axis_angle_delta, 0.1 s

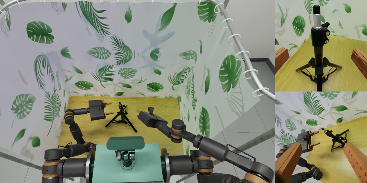R 279 -79 465, 72 53 -44, 13 -73 -67, 48. L 406 135 290, 25 -93 -26, -97 -26 -1, 72. Camera -158 -48 1303, 57 -1 -82, -2 -100 0

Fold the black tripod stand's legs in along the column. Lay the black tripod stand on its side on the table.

right position: 2.1 1.3 -3.6; rotation: 0.30 0.58 0.76 5.2; gripper: 4.6
left position: 0.1 0.2 -0.1; rotation: 0.40 0.59 0.70 0.4
